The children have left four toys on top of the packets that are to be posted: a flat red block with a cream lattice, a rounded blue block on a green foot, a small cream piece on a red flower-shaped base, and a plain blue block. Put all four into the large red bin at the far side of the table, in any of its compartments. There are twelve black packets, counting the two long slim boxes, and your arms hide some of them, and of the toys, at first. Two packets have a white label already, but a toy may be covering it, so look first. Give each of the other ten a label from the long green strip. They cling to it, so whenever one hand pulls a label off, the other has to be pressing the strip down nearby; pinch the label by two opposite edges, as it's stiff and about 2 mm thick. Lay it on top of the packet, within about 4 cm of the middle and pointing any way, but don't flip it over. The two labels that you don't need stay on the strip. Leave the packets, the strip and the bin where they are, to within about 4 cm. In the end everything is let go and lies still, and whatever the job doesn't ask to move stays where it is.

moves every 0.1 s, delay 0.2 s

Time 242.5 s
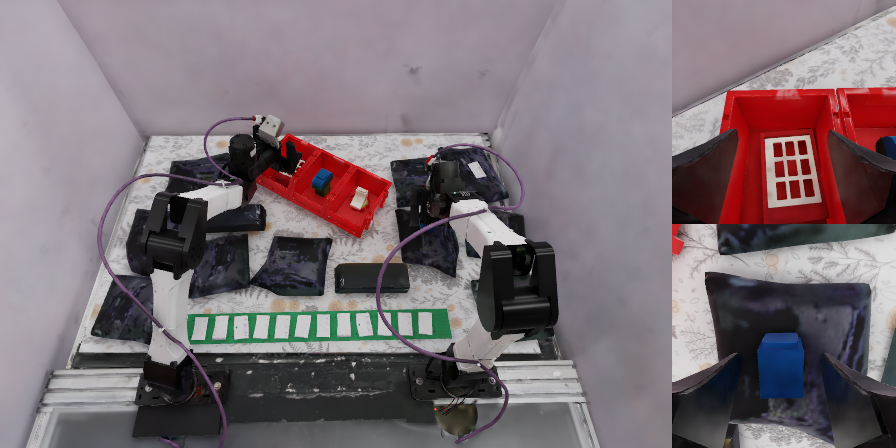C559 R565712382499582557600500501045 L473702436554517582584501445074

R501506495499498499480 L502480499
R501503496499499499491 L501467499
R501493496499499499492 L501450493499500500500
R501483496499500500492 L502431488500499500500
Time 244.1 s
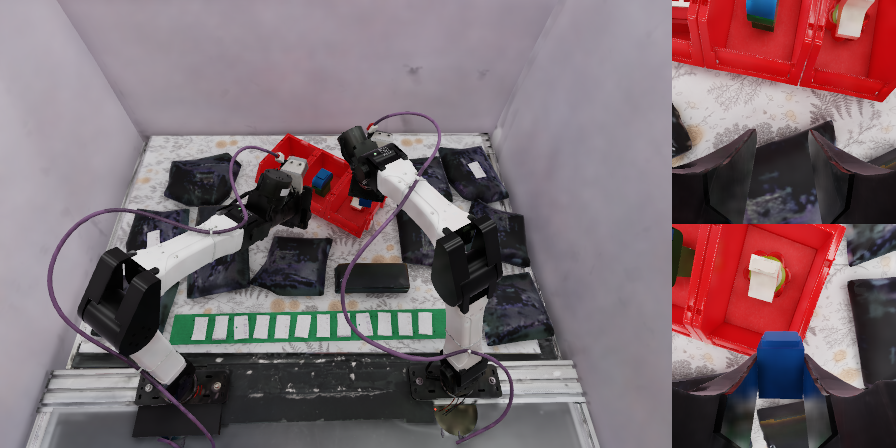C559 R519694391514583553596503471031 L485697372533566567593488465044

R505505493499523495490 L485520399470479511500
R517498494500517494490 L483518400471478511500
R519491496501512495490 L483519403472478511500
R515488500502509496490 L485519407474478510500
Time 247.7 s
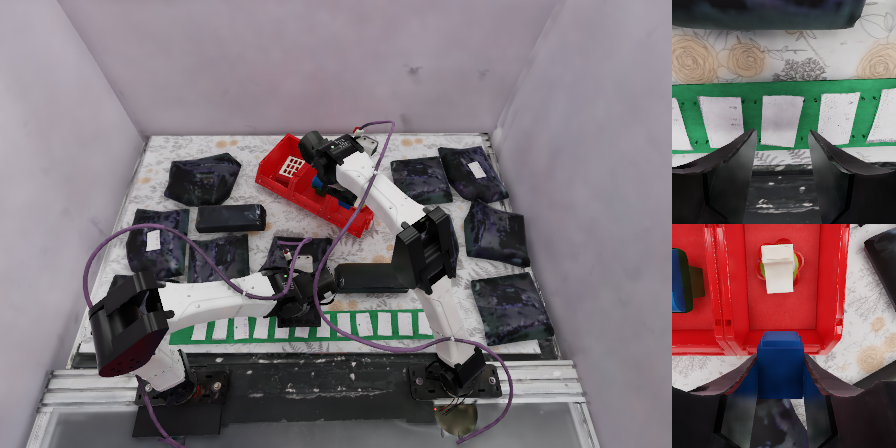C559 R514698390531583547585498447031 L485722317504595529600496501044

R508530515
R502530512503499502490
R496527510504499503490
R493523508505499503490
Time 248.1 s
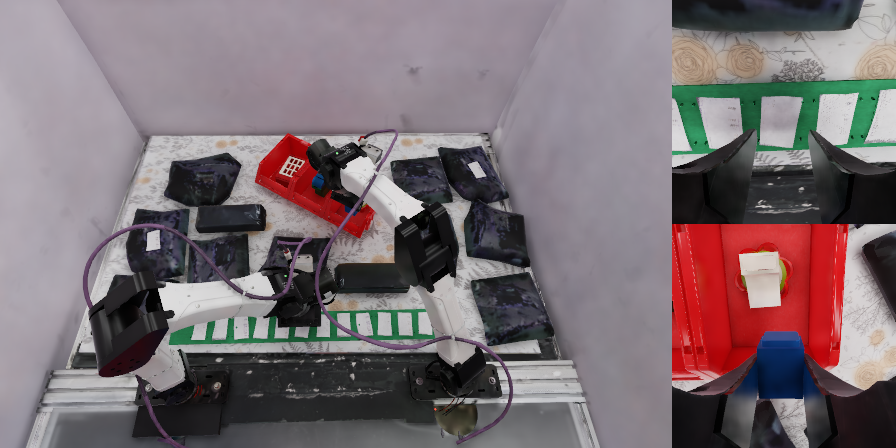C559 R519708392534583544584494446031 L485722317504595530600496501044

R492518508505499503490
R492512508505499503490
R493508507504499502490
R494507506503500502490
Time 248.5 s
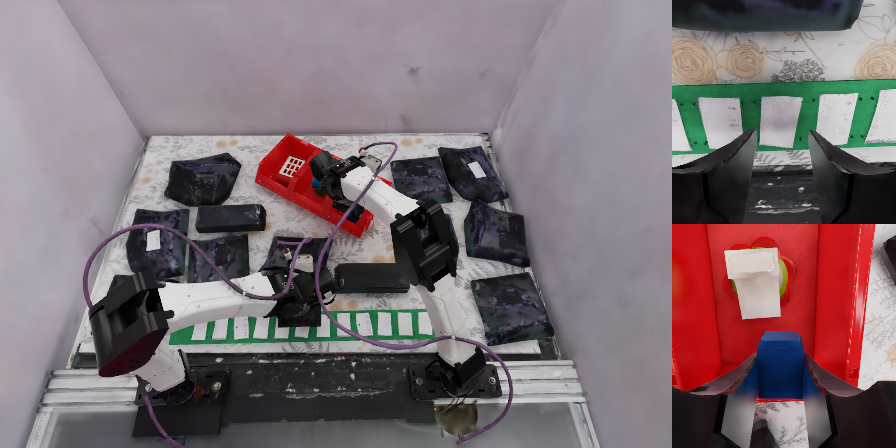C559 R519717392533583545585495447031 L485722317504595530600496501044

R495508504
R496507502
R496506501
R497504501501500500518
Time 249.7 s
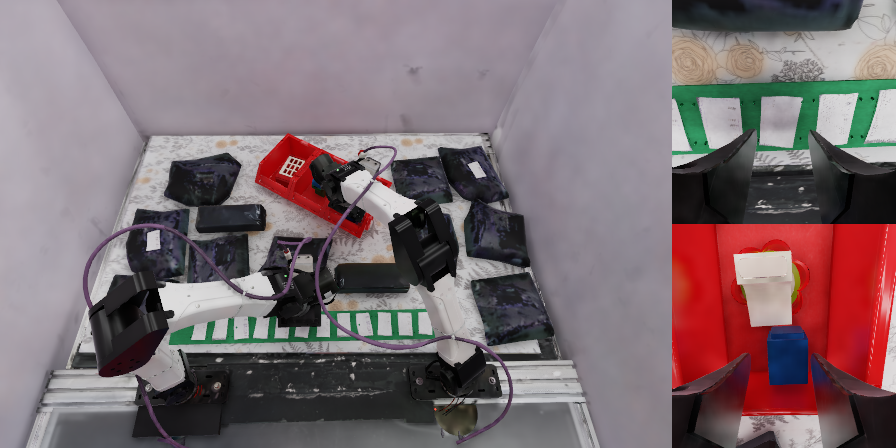C559 R518718394531583547585498447048 L485722317504595530600496501044

R500438493
R505446473500496499500
R510459454501492499500
R517478426503486499500
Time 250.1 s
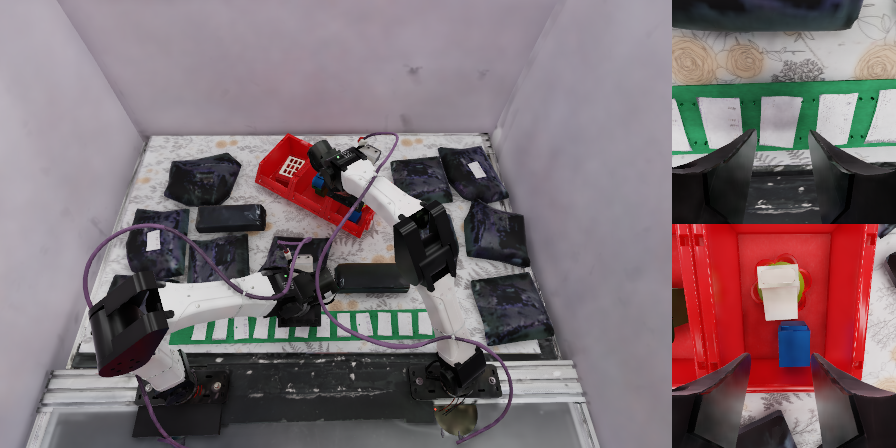C559 R516705395530582549585501447048 L485722317504595530600496501044

R513480417508481502500
R506480419514478506500
R501481427517477509500
R500488430517478509500
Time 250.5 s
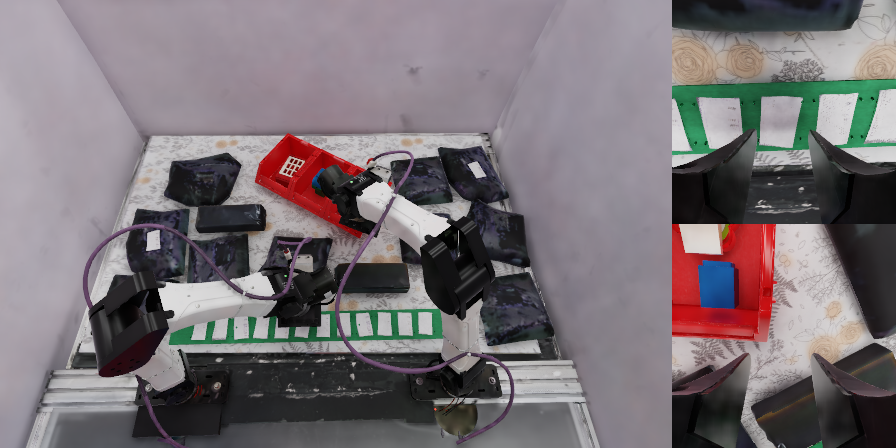C559 R526705366527583549591493460048 L485722317504595530600496501044

R502494428516478507500
R504497427515479506500
R507498425514481505500
R499506435513484504500
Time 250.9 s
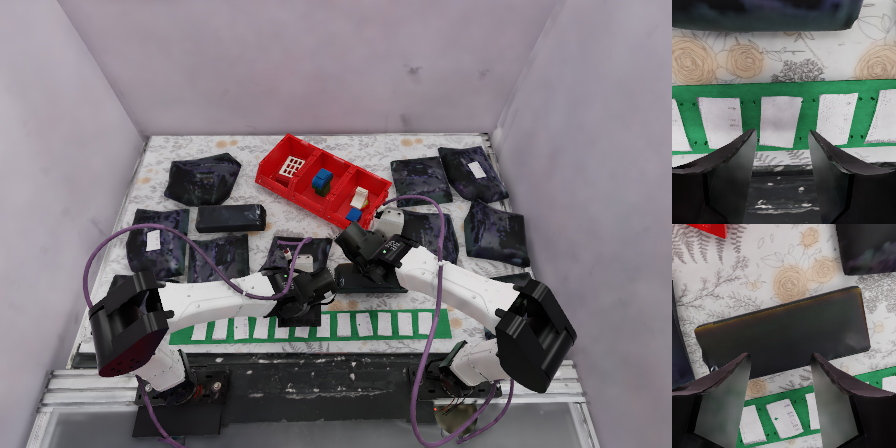C559 R529706339508578562599503484048 L485722317504595530600496501044

R492515442511488504500
R481526466507496501500
R473532487505503500500
R479528504505508502500
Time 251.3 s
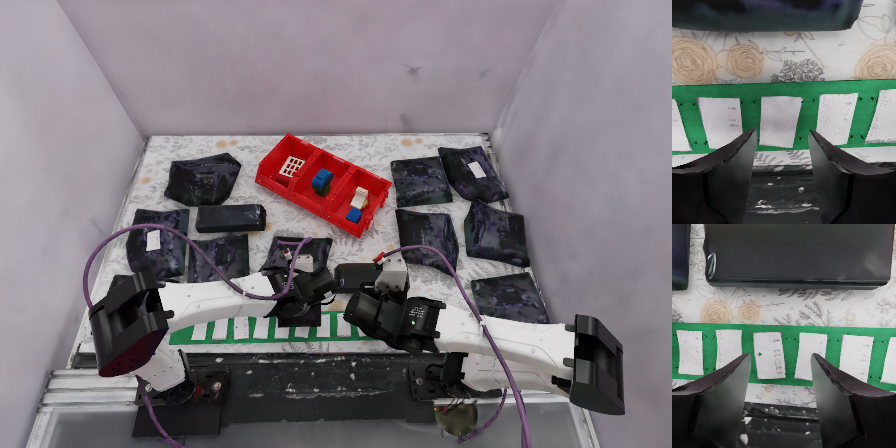C559 R525712316489573568599506509048 L485722317504595530600496501044

R483525508505507505500
R487508507506504509500
R489497506506503508500
R492494505505502506500
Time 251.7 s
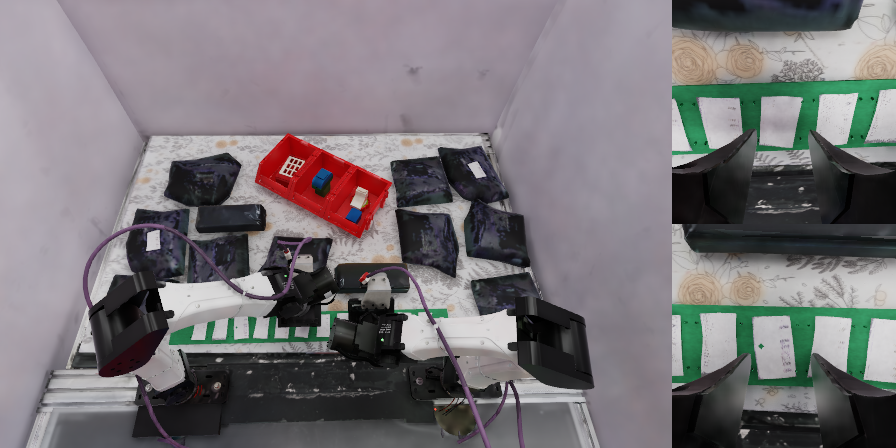C559 R523722317495573568600503504048 L485722317504595530600496501044

R495494504505502503500
R497495504504502502500
R498495504504502502500
R499495503503501501500
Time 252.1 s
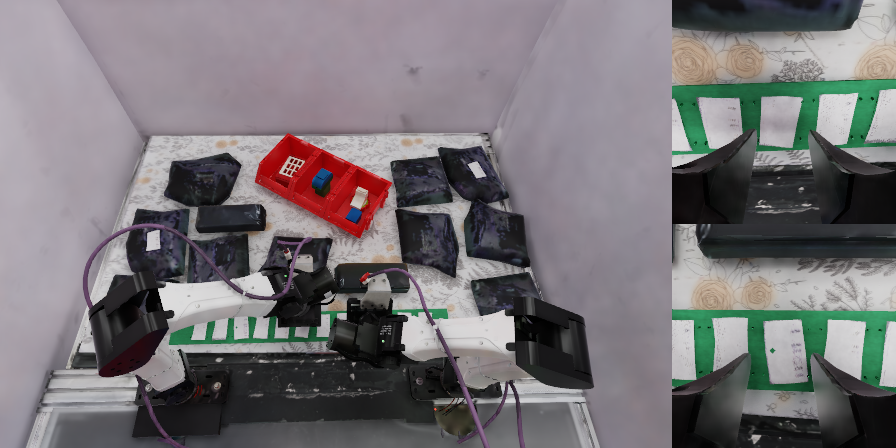C559 R521721317493572569600507503048 L485722317504595530600496501044

R499496502
R499497501
R499498501
R499498500
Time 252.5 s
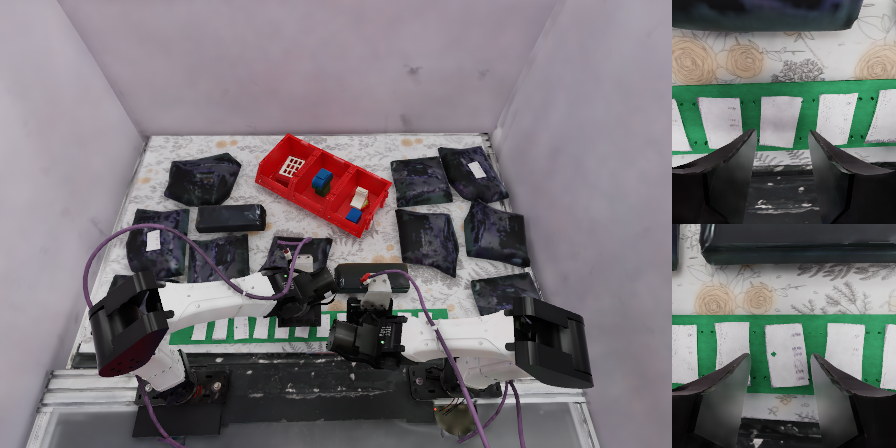C559 R521721318493570571600507502048 L485722317504595530600496501044

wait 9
R498500501 L502501501
R497502501500500499500 L504503503499500501500
R499504501499500498500 L503505502
R500506501499500497500 L502507501499500502500
R501507500499500496500 L498511499498500504500
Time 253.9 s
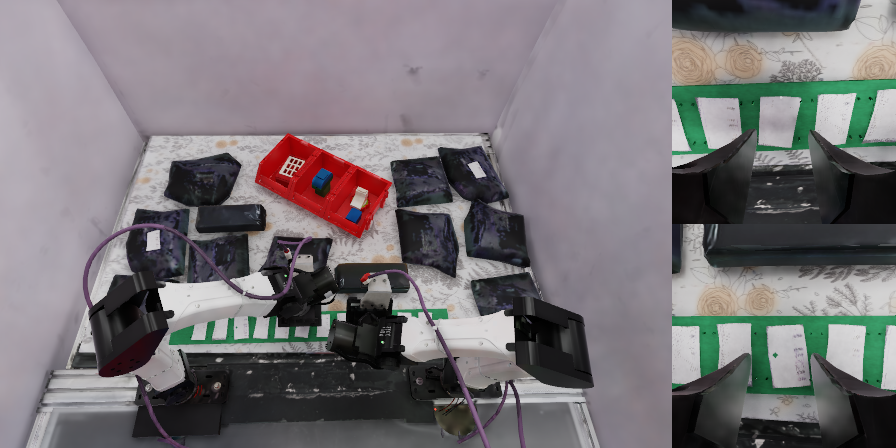C559 R520720318493570572600508502048 L486721317505595530600494501044

R502507500499500497500 L497511499498500504500
R501506500 L497510499498500504500
R501505500 L498508499498500503500
R502507500499500497500 L497510499498500504500
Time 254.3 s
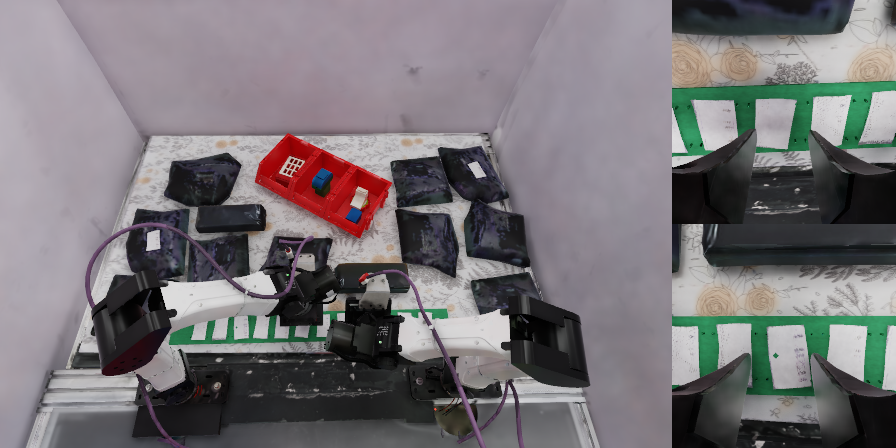C559 R520721318494570571600506502048 L486722317504595530600495501044

R503509500499500495500 L496512498498500504500
R504511500499500494500 L495514498497500505500
R504510500499500495500 L495513498497500505500
R504509500499500495500 L495513498497500505500
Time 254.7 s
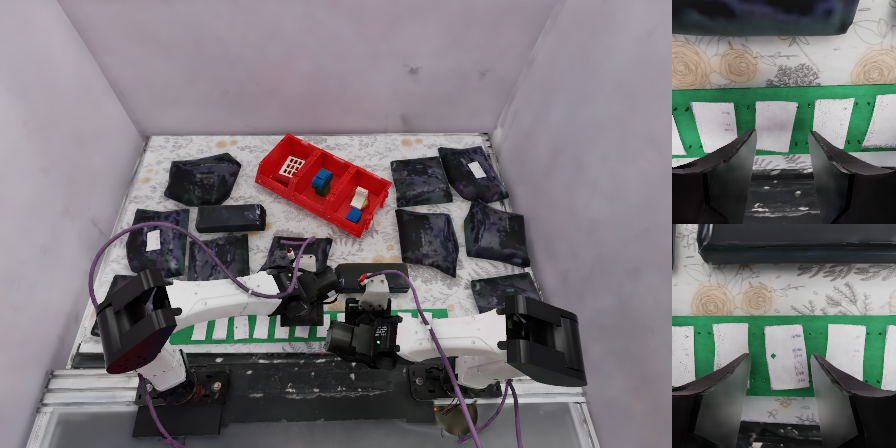C559 R521723318496570571600503502048 L486723317503596529600497501044

R504509500499500495500 L495513498497500505500
R503508500499500496500 L496509498498500503500
R502505500 L497506499
R501503500 L497505499
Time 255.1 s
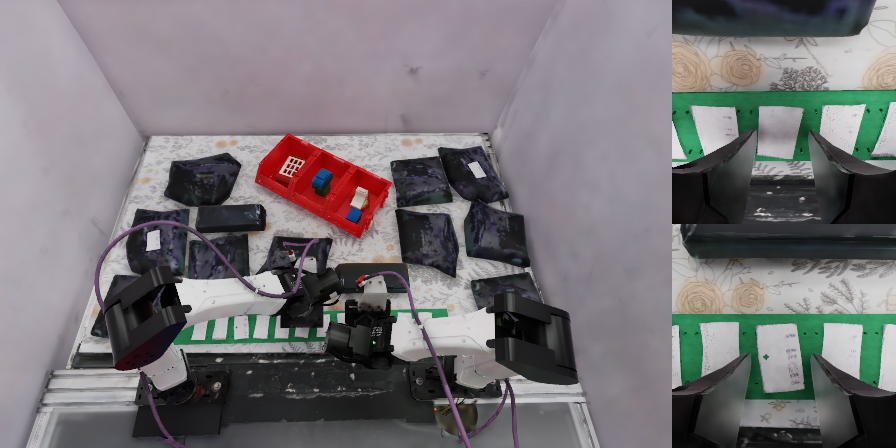C559 R522725318499571570600499502048 L485726317499596527600500501044

R500502500 L497505499
R500502500 L497505499
R500502501 L497505499
R501502500 L497505499
R501502500 L497504499
L497504499
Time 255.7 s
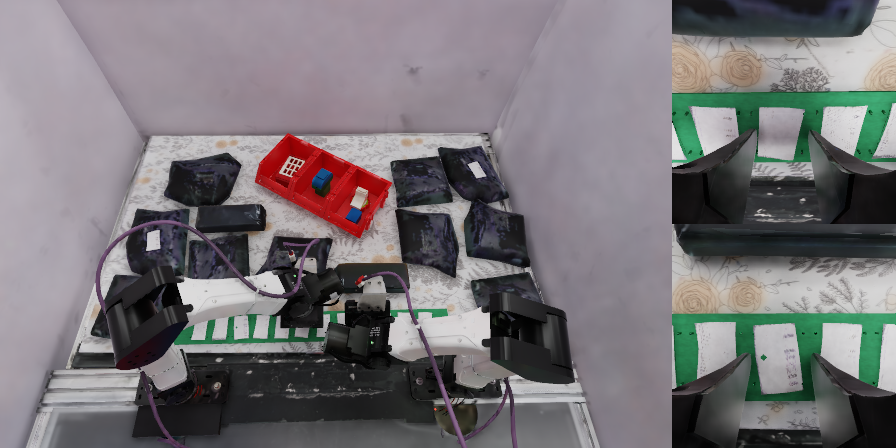C559 R522725318500571570600498502048 L485726317499596527600501501044

L498503499
L498502499
L498502499
L498502499
L498502499
L498502499
L498502499
L498502499
L498502499
L498502499
L498502499
L498502499
R500501500499500500479 L498501499500500501483
R499501500499500501479 L498501499500500500483
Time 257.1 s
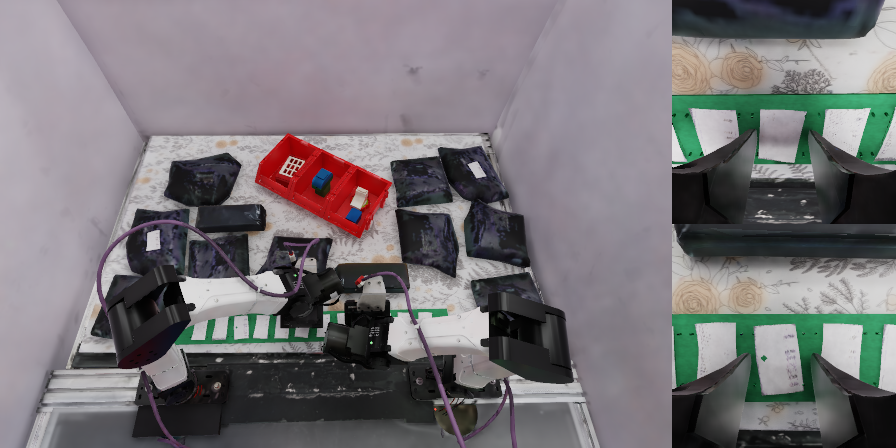C559 R522725318500571570600498502048 L485727317499596527600501501044

R501501499499500500485 L497501499500500501487
R500501499499500500491 L497501499500500501491
R500501499499500500491 L497501499500500501491
R500501499499500500491 L497501499500500501491
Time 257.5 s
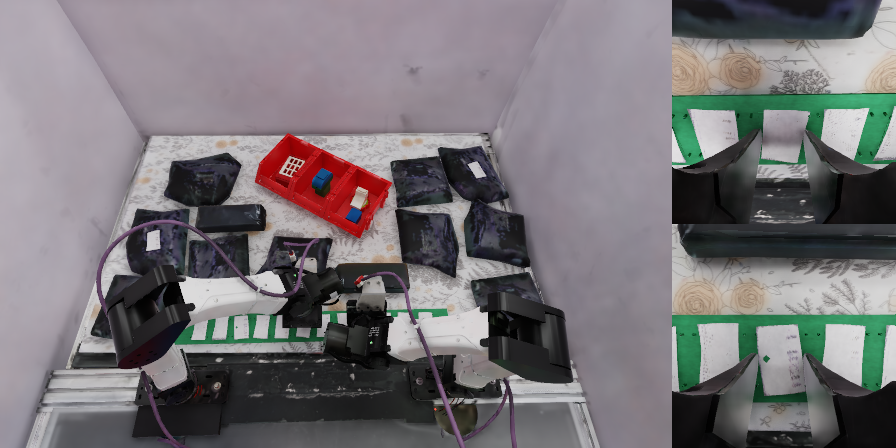C559 R522725318499571571600499502036 L485727317500596527600500501036

L497501499
L497501499
L497501499
L497501499
L497501499
L497501499
R501502499 L497501499
R502504498499500499490 L497501499
R502504498 L497500499
R502504499 L497501499
R502504499 L497496499
R502504498 L497492499
R502504498 L497480499
R502504499 L497468499
R502504499 L497444504
R502504498 L500422510
R502504498 L498423530502500497490
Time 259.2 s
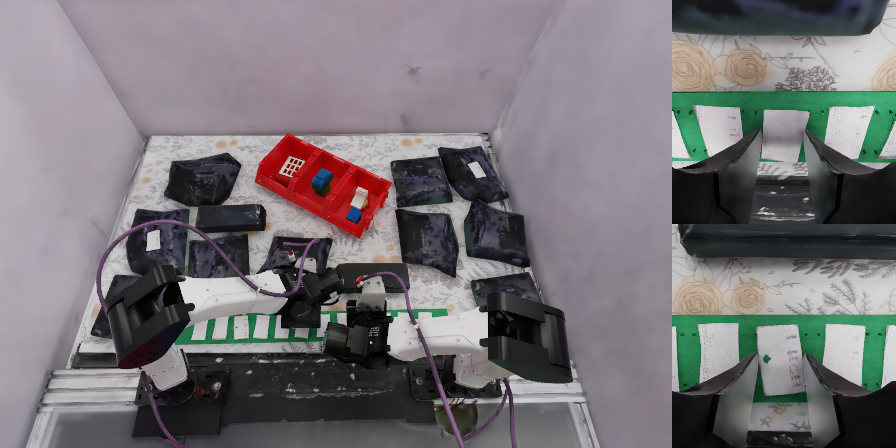C559 R522725318499571571600499502036 L483725316496597525600504501036

R502504498 L493435545502500497490
R502504498 L483461556
R502504498 L481479560499503501490
R502504498 L486490562499505501490
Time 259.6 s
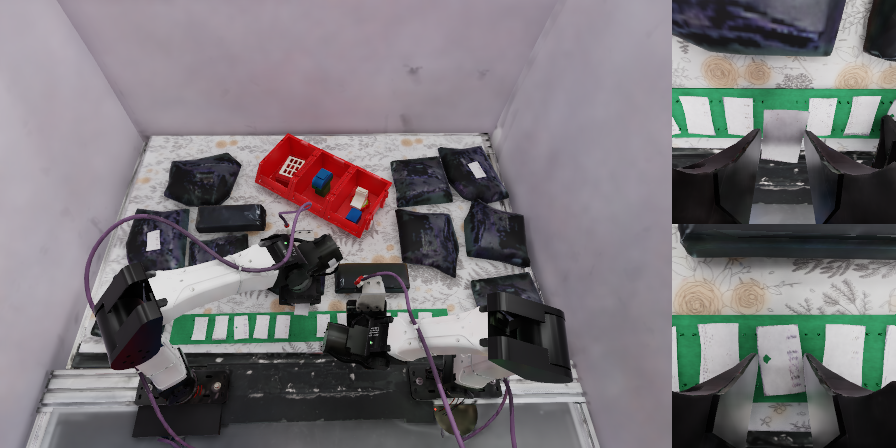C559 R522725318499571571600499502036 L483706330499596528600500505037

R502504498 L491493563499506500490
R502504499 L496498555501506499490
R502504498 L500502547502506497490
R502504498 L503509528502506497490
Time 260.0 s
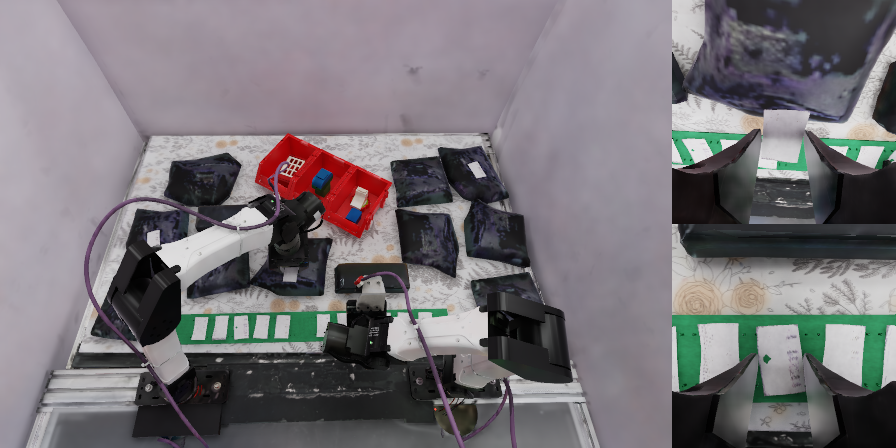C559 R522725318499571571600499502036 L476708350495597524600503506037

R502504499 L508511519503505496490
R502504499 L511503514504504496490
R502504498 L510498509504503496490
R502504498 L507495505503502497514
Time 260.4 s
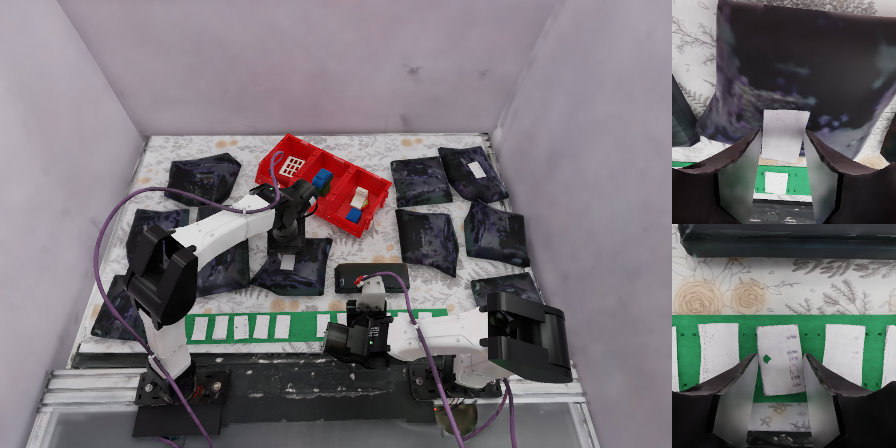C559 R522725318499571571600499502036 L475714356496597524600504502036

R502504498 L506493504502501497512
R502504498 L505493503502500497510
R502504498 L504493502502500498500
R502504499 L505481501503500492500
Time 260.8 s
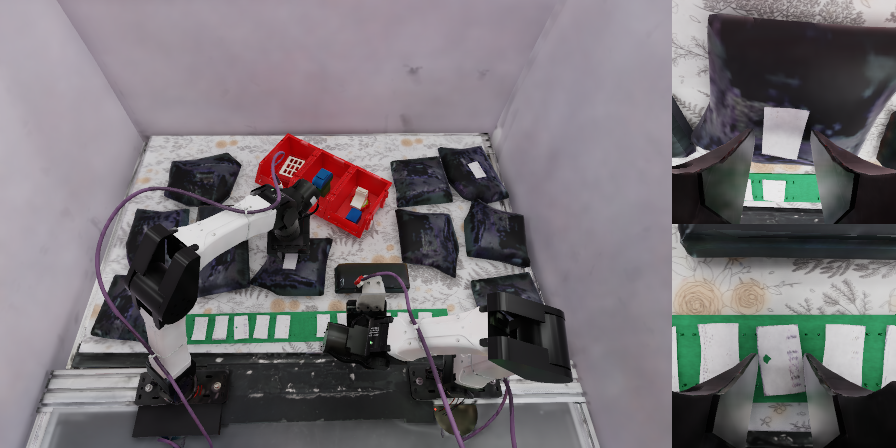C559 R522725318499571571600499502036 L476714357497597524600503501048

R502504498 L505469498504500487500
R502504498 L508464481505500478500
R502504499 L511459464507499471500
R502504498 L516467448508499468500
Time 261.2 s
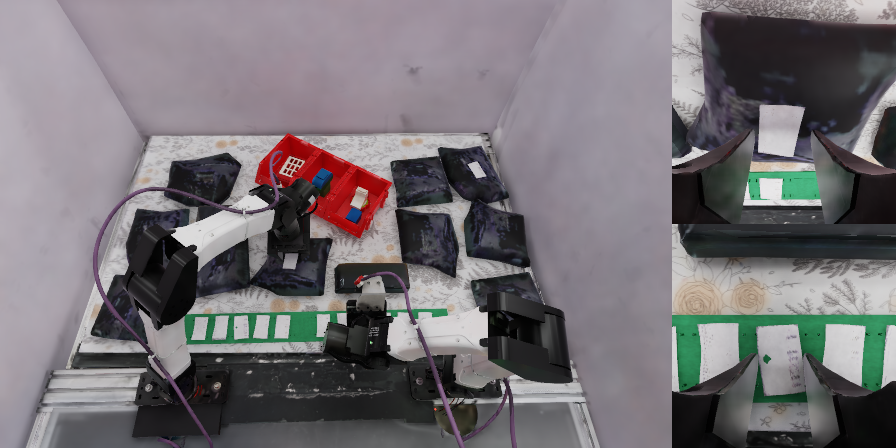C559 R522725318499571571600499502036 L476712355504597525600496501048

R502504498 L523474443508499466500
R502504498 L529483442508499466500
R502504498 L532487441507499466500
R502504498 L532495448507498466500
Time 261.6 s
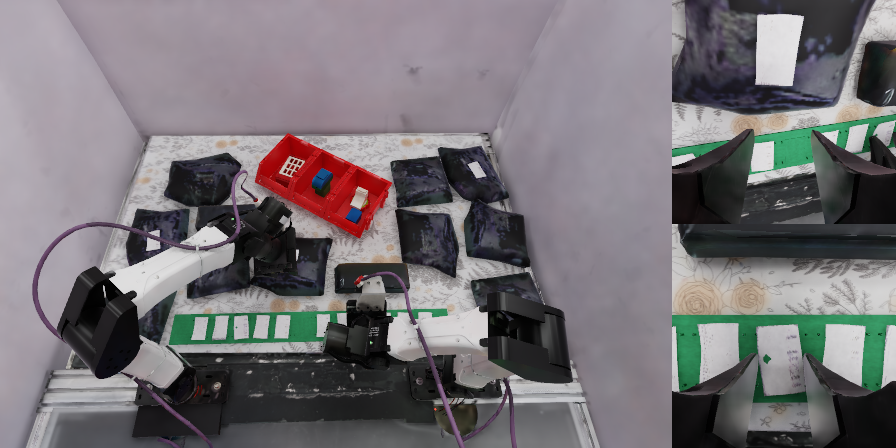C559 R522725318499571571600499502036 L476707336528591530596471500048

R502504498 L531500454507497466500
R502504499 L526516474505496473460
R502504498 L523527491503496481460
R502504498 L522524507503496486463
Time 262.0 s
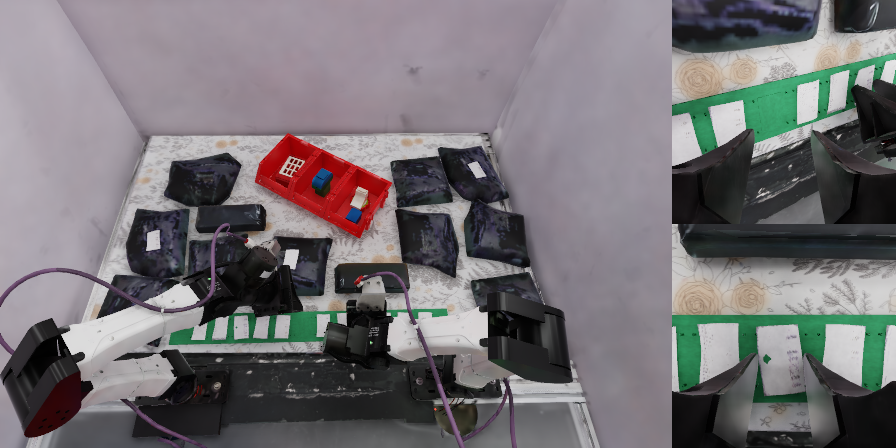C559 R522725318499571571600499502036 L480713317549581534586449497037

R502504498 L521518510504497489492
R502504498 L519502510505498489500
R502504498 L517491510505498490500
R502504498 L515487508505499491500
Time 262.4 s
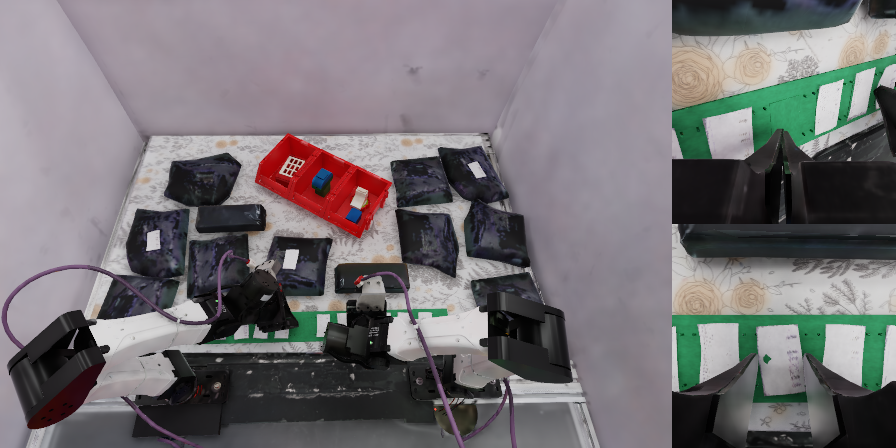C559 R522725318499571571600499502036 L481724317551579534584445500000

R502504499 L511489505503499494500
R502504498 L509492503502499495500
R502504498 L507493502501499496500
R502504498 L506494501501500496500
